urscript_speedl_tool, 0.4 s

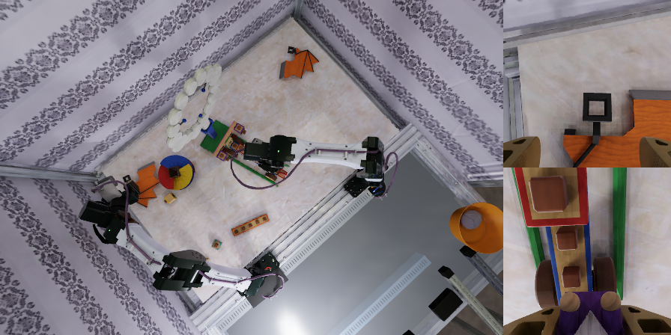R 68 842 114, -1 100 0, 56 0 83, 29. L -510 859 17, -34 70 63, 89 1 46, 58. Camera 950, -1 99 11, 100 1 0

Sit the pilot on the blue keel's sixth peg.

speedl(in_tool([0.010, -0.027, 0.021, 0.01, 0.00, -0.05]), a=5) # right
rq_move(255) # right
speedl(in_tool([0.000, 0.000, 0.000, 0.00, 0.00, 0.00]), a=5) # left
rq_move(99) # left
